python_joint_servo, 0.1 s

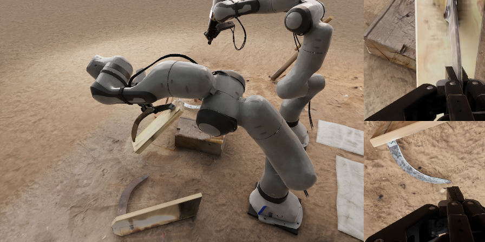R joints -46 2 24 -106 -3 122 8, 589 -499 381, 23 -12 -97, 46 89 0, 0. L joints 27 39 -33 -66 -6 70 -46, 582 208 311, -50 -38 -78, -64 77 3, 5. Camera 110 861 943, 34 -67 -66, -89 -45 -1
right.servo_j([-0.804, 0.040, 0.423, -1.845, -0.052, 2.133, 0.135])
right.gripper.move(0.000)
left.servo_j([0.471, 0.682, -0.585, -1.151, -0.101, 1.219, -0.794])
left.gripper.move(0.005)

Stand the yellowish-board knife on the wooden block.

left.servo_j([0.454, 0.635, -0.605, -1.202, -0.079, 1.197, -0.744])
left.gripper.move(0.000)
